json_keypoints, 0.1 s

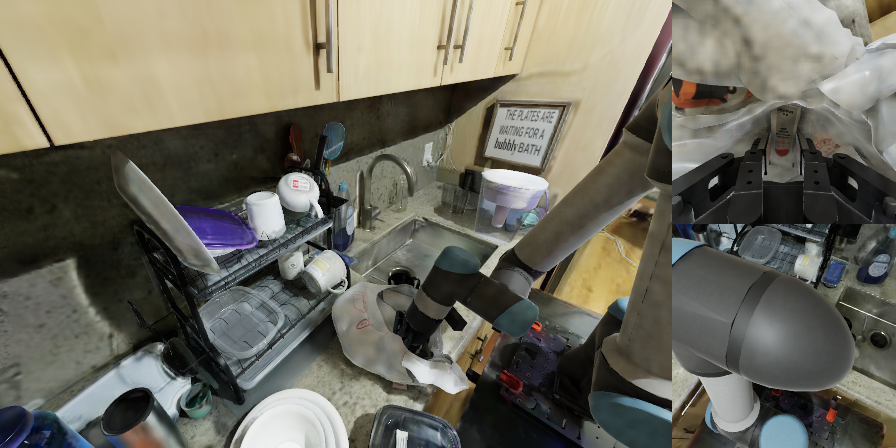R 367 203 181, 20 31 -93, -84 54 0, 24. Camera 207 602 800, 57 -64 -51, -75 -66 -3
{"arm": {"points": [343.2, 165.8, 292.8, 385.3, 190.9, 181.1, 348.5, 214.4, 181.1]}}

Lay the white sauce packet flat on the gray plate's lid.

{"arm": {"points": [343.0, 162.7, 292.7, 386.8, 189.9, 182.2, 350.7, 214.0, 182.3]}}
